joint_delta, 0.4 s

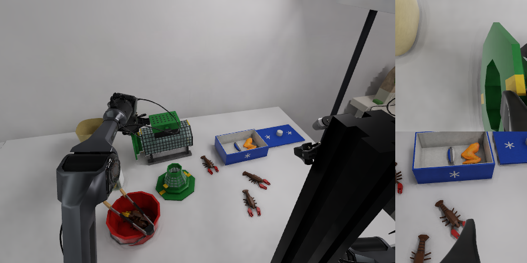R joints -12 39 -37 18 41 -18, 237 -292 242, 79 1 -61, 1 -100 -1, 74. L joints -13 125 -117 13 55 -24, 557 216 149, 54 7 -84, 11 -99 -1, 6. Camera -143 116 650, 78 -18 -60, -22 -98 0

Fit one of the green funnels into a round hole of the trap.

R500500500500500500501 L481444638560371428494
